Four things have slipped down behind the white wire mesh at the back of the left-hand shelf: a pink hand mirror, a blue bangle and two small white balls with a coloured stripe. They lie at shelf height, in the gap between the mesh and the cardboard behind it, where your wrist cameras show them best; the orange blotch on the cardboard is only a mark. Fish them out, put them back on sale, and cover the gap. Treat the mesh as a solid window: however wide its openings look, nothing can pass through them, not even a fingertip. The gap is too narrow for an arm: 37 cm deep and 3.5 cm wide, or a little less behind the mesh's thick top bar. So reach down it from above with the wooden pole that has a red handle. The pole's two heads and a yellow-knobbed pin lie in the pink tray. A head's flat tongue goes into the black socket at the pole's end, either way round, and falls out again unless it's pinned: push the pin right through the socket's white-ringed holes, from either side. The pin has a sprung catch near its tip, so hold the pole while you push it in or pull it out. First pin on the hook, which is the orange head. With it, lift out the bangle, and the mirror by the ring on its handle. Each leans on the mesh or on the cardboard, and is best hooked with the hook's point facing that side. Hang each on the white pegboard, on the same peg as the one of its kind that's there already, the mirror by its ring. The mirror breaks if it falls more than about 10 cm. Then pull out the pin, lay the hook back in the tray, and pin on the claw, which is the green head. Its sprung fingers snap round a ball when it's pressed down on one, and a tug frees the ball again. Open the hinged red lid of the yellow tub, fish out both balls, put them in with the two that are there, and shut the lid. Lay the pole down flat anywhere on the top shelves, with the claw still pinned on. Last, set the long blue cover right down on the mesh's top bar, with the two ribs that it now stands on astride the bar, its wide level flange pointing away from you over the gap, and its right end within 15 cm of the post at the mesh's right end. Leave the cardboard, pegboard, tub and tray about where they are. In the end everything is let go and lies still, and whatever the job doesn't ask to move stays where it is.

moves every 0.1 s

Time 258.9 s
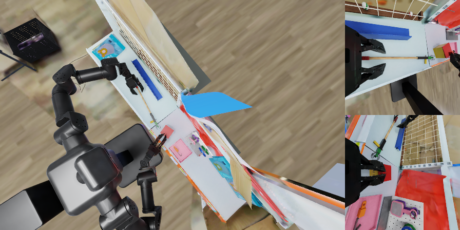C584 R487780244554537575581500442008e461735112 L435790328520589459411500455039e350704317

R501496500496500502500 L493500515505500502500
R501496501497500502500 L493499514504500502500
R501496501498500502500 L493500513503499502500
R501496501497500502500 L493500513504499502500e498501499
R502496501497500502500 L492500513504500502500
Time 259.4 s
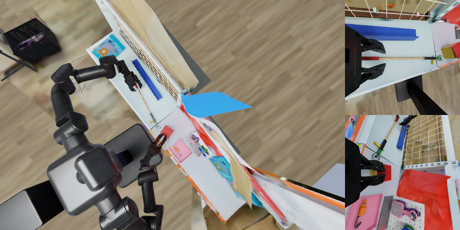C584 R487778244552544573581500442008e463735113 L432790335517592466411500455039e349702317

R502495501497500502500 L493500511503500502500
R502495501497500502500 L492501513504500503500
R502495502497500502500e499503504 L493500514504500502500
R502495502497500502500e499504505 L493499514504499502500
R502495502498500502500 L492500515504499502500
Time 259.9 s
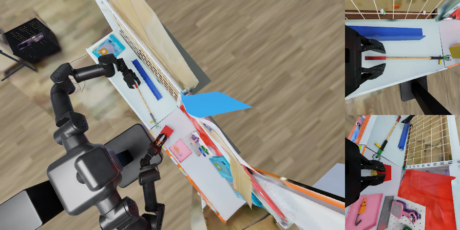C584 R487777244550551570581500442008e464736115 L429790340514595471411500455039e349702317

R502495502498500502500 L494500513504500502500
R503493503493500504500 L496500507
R504490504489500507500 L499499502
R507484508489500508500
R508484510490501508500
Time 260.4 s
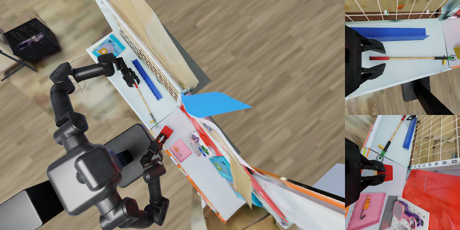C584 R487776244541570559582500442008e469740125 L427790343513596475411500455039e349701318

R509487510496501503512
R507491508501501499512
R502498501500500499510
hold
hold
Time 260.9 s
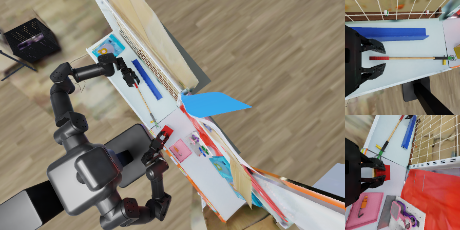C584 R489773246541571557582500442019e472741131 L427790343513596475411500455039e349701318

hold
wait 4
R497499495
R493498490
R492497488
R492497487e491501489
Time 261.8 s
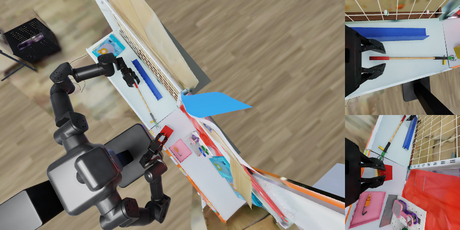C584 R486772243541571557582500442019e471740129 L427790343513596475411500455039e349701318

R494498490e491501492
R496505493
R497511494
R495514493
R494514493
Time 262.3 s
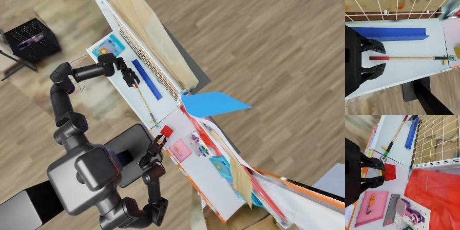C584 R484775240541571557581499442019e467740124 L427790343513596475411500455039e349701318

R495512494
R500509501
R504508507
R507507511
R507506512
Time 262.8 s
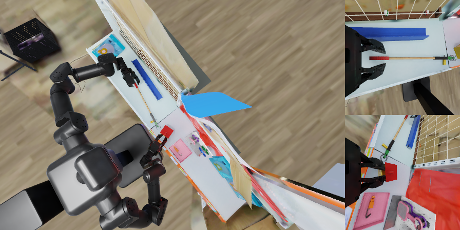C584 R485780241541571557581500442019e466741124 L427790343513596475411500455039e349701318

R506505509
R505496508502500499500
R505489507504500498500
R505485508505500497500
R503491504503500498500e496502500
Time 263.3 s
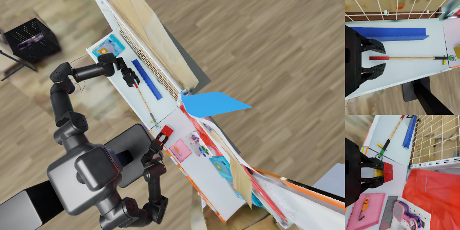C584 R488777245543568560581500442019e467741126 L427790343513596475411500455039e349701318

R503491505503500498500e495502499
R504489507505500497500
R505487508506500497500
R502493504503500498500
R504493505503500498500
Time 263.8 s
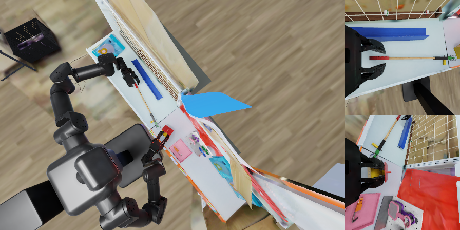C584 R490773248546561564581500442019e466742126 L427790343513596475411500455039e349701318

R505492508504500497500
R506491509504500497500
R504494507503500498500
R500493501
R496494496
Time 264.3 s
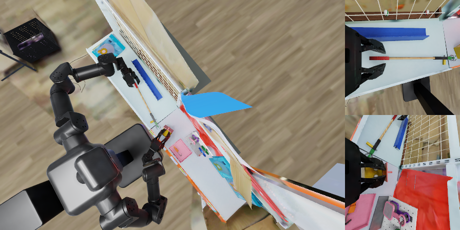C584 R492770250548557567581500442019e466742126 L427790343513596475411500455039e349701318

R496495494
R497496494
R497496495
R497496495
R498497496
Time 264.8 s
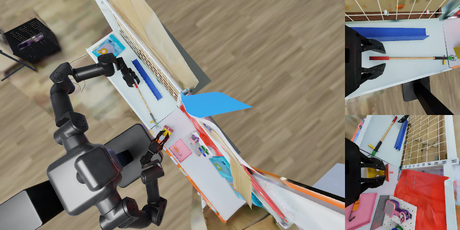C584 R490767248548556567581500442019e466741124 L427790343513596475411500455039e349701318

R498498496
R498497496
R498497496
R499497496
R498497496
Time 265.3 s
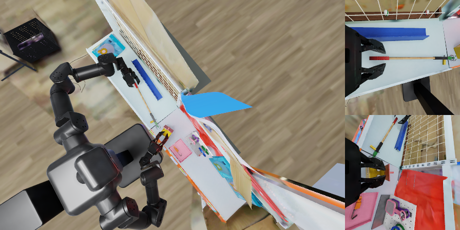C584 R489766246548556567581500442019e465740122 L427790343513596475411500455039e349701318

R498497496
R498497496
R498497496
R498497496
R498497496
